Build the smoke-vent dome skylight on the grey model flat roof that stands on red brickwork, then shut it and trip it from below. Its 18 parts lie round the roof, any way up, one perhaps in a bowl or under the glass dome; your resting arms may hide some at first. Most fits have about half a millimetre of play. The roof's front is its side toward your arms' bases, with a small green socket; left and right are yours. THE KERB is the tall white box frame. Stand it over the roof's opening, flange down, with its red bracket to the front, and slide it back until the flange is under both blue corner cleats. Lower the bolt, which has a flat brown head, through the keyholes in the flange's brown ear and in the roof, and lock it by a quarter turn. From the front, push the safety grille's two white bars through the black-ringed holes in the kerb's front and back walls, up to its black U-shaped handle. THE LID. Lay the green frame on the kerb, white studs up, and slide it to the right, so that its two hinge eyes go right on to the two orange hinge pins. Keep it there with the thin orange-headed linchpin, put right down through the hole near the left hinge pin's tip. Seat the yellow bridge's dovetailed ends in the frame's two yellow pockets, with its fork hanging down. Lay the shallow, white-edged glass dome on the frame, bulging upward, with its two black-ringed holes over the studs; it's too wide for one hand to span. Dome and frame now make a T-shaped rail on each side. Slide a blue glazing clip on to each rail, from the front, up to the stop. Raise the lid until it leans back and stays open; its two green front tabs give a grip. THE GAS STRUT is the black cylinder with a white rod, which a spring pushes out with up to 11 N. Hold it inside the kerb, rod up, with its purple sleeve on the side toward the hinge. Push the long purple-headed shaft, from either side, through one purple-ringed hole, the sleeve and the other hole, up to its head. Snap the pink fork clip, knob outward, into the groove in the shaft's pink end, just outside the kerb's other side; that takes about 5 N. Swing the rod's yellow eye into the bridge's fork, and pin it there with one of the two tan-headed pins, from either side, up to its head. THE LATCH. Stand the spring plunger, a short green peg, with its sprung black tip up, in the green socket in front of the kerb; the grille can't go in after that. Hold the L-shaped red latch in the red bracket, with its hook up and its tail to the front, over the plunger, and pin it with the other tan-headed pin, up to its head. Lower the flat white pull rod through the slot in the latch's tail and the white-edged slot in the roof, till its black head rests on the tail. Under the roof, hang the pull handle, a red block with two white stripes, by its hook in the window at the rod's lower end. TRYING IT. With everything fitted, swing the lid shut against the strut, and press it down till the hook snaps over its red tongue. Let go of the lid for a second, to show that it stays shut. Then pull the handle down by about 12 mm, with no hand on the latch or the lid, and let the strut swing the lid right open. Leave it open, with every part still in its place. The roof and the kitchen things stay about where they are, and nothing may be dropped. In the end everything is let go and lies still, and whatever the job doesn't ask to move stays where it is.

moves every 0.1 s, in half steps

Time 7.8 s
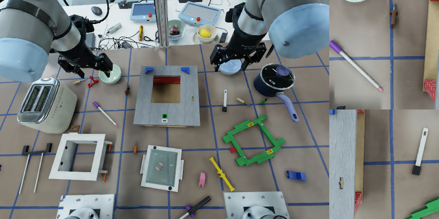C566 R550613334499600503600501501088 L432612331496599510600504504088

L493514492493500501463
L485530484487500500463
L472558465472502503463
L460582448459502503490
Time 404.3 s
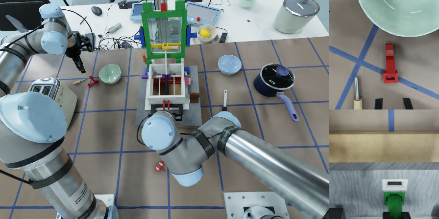C566 R493654311502586551400502502014 L376666384485599492549500413021

R501510498
R501508498
R500508500
R500508500
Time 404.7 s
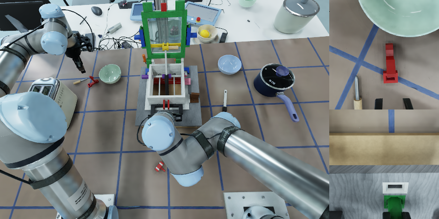C566 R493655311502586551400502502014 L376666384485599492549500413021

R500510500
R500510500
R500510500
R500508500
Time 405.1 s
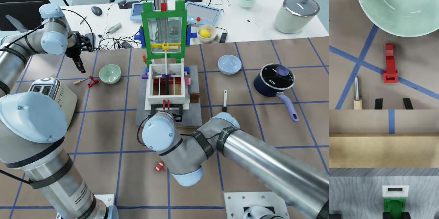C566 R493656311502586551400502502014 L376666384485599492549500413021

R500508500
R501508498
R501508498
R501508498
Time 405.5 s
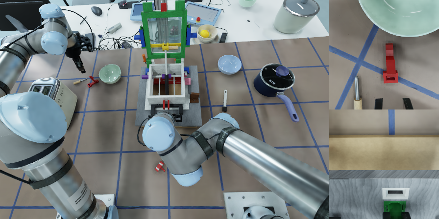C566 R493657311502586551400502502014 L376666384485599492549500413021

R501508498
R500506500
R500504500
hold
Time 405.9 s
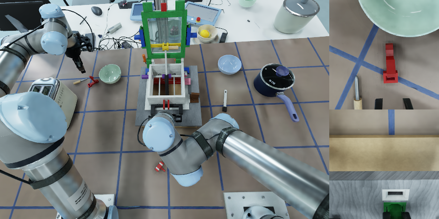C566 R493658311502586551400502502014 L376666384485599492549500413021

R500500500
hold
R500498500
hold
R501498498500500500514 L503514504500500500509
R501498498500500500510 L508530506500500500509
R501498498500500500510 L515556509498498499509
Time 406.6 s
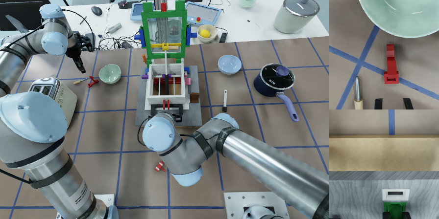C566 R493658311502586551400502502017 L377667385485599493549501413026

R500498500500500500510 L522580510498496499509
R500484491 L524592511
R499468482 L524596509
R499446469 L515594505
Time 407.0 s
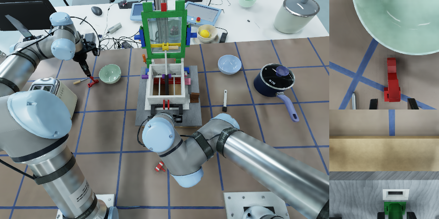C566 R493657310502586551400502502024 L379676386486599492550500413031

R497426459 L506588501
R494422462503514517500 L501576498
R490424464506528534500 L497564496
R485428471507546556500 L497546496
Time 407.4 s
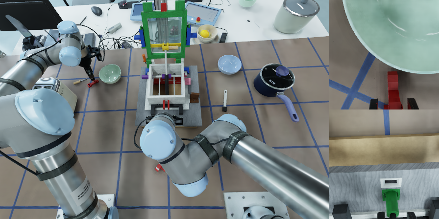C566 R493647305500586552400496506024 L380686386486599492550500413031

R481434475509560575500 L497530496
R480434477507572589500 L497518496
R478432481506580602500 L499510497
R479426479500582610500 L499506497
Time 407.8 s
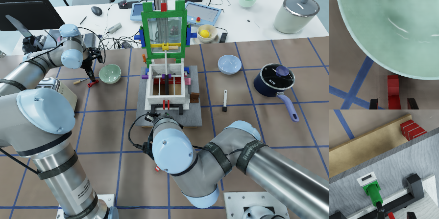C566 R490639302486581557413462532024 L379689386486599492550500413031

R478422476497582616500
R480416471493578620500
R482412467489576623500
R485408462484570625500
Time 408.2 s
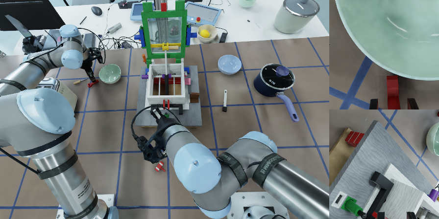C566 R488631299470572562449433554024 L379690386486599491550500413031

R487406457479566625500
R491408454477558621500
R492410450475552616500
R497416450474542607500
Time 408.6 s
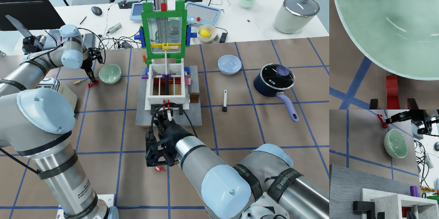C566 R486620294454558567504425567024 L379690385486599491550500413031

R499422451475534596500
R501434454478526585500
R502442459480520572500
R503454466485516557500
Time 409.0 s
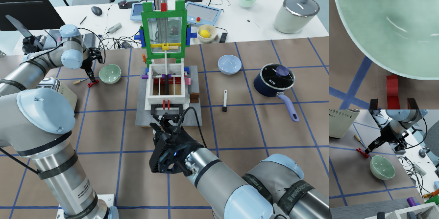C566 R486611288443544570540441570024 L379690386486599491550500413031

R502464472486512544500
R502476481490508531500
R501486489493504519500
R503492495498502510500
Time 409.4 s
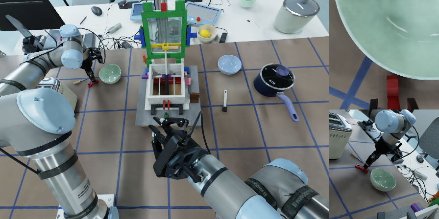C566 R486607285439537570553454571024 L379689386486599491550500413031

R501496498
hold
hold
hold
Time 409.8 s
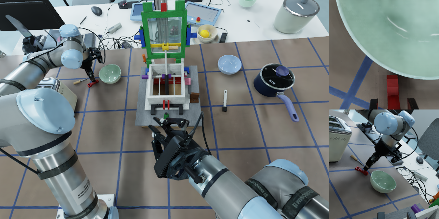C566 R486606284439537570554454571024 L379689386486599491550500413031

hold
L500500500499500502470
L502500501499500502470
L500500500499500502470
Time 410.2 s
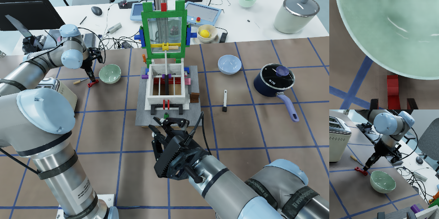C566 R486606285439536570554454571024 L379689386485599492550500413022

hold
L501502498500500500485
L501502498500500500488
L501502498500500500488
L500502500500500500488
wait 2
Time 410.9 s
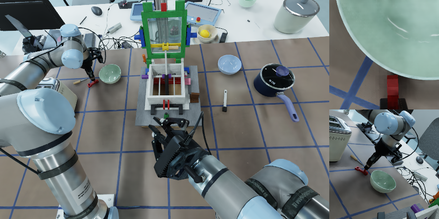C566 R486606285439537570554454571024 L379689386485598491550500413012

R500500500499500502520 L500484500
R499500502499500502520 L500466500
R499500502499500502520 L500440500
R499500502499500502520 L499414502
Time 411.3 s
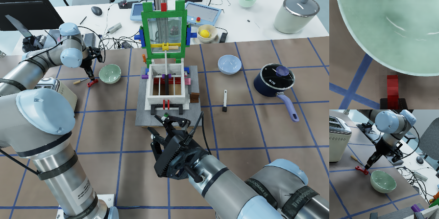C566 R486606285439536570554455571040 L379686386485598491550500413012

R500500500499500502506 L516398494504490497490
L530388488508480497490
L557372473514464493490
L580360460518450491490
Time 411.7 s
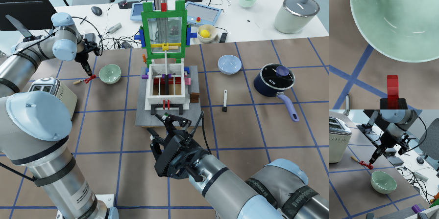C566 R486606285438536570554455571043 L382674384487599493556502417012

L602350442522436486490
L619342430524426482490
L627340416523420480490
L634340406522416477490
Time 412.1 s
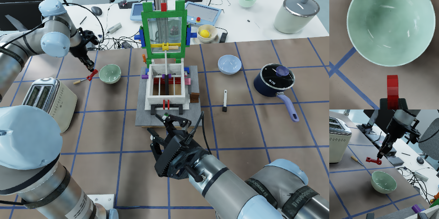C566 R486606285438536570554456571043 L396655377494600499578504437012

L637344394519414474490
L639348386518412471490
L639356377516412470490
L638360370513412468490
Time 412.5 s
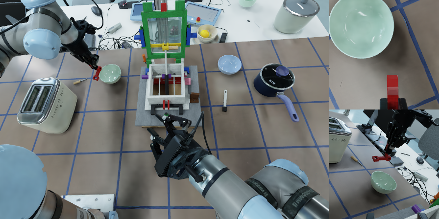C566 R486606285438536570554455571043 L412637364504600507595498470012

L635368362510412465490
L636374356508412464490
L633382348505414460490
L632388341502414459490
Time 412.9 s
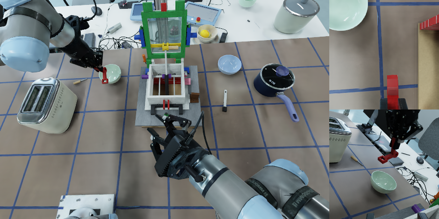C566 R486606285438536570554455571043 L428622347515598514599484506012

L630396335498416457490
L627404332494416455490
L617416334492420456490
L610426339490426456490
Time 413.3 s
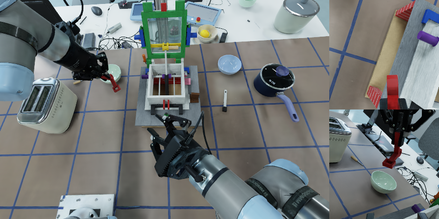C566 R486606285438536570554455571043 L441611330525595520589470535012

L595438352488434459490
L586448363489440462490
L573460382488450468490
L561468396489456471490
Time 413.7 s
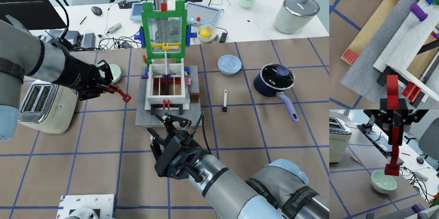C566 R486606285438536570554455571043 L453604312534591524570459559012

L547476418490466478490
L537482434491474481490
L525488456494482489490
L515492472497490492490
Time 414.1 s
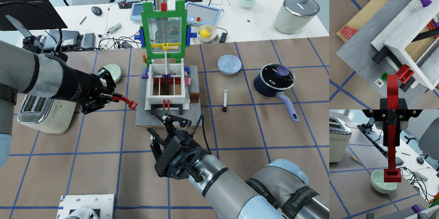C566 R486606285438536570554455571043 L458601302539588525556455570012

L509496485498494495490
L506498492
L504498495
hold
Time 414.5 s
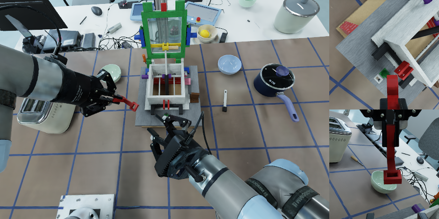C566 R486606285438536570554455571043 L459601301540588525554455571012

hold
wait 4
R488498512
R475498521501500498500
R454496538
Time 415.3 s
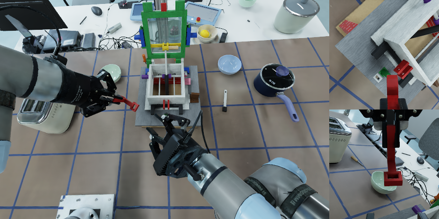C566 R485606286438536570554455571043 L460600301540588525554455571012

R437494550
R428496559502500496500
R423498561
R429506562
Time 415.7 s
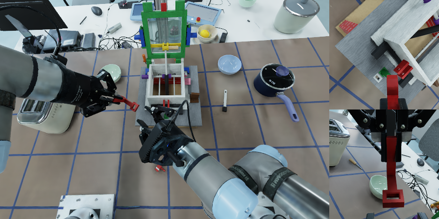C566 R477606292439537570554454571043 L460600301540588525554455571012

R435514558
R448516551
R457518544
R470514530
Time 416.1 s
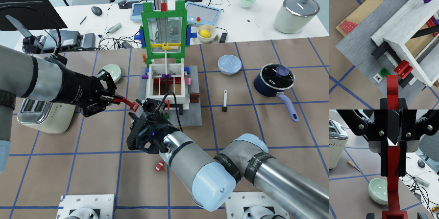C566 R470608299439537570553454571043 L460601301540588525554455571012

R482508520
R490504511
R496502505
hold
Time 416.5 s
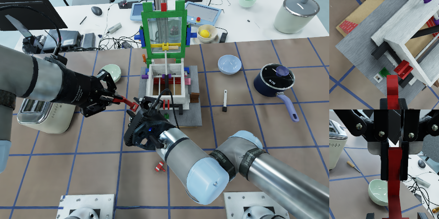C566 R468608300439537570553454571043 L460601301540588525554455571012

hold
hold
R500500500500500500460
R501498498500500500460
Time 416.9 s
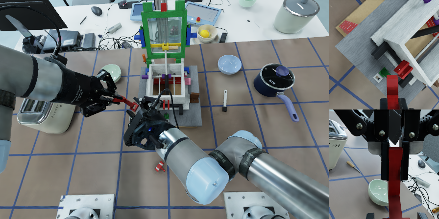C566 R468609300439537570553454571043 L460600301540588525554455571012

R500500500500500500460
hold
R500500500500500500471
R502500501500500500475
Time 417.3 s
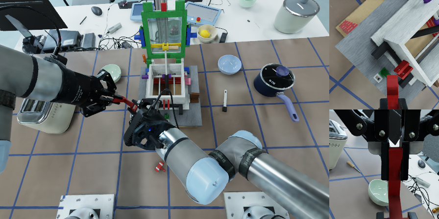C566 R468609300439537570553454571025 L460600301540588525554455571012

R502500501500500500475
R500500500500500500475
R500500500
R500500500
L498500499500500500514
L498500499500500500514
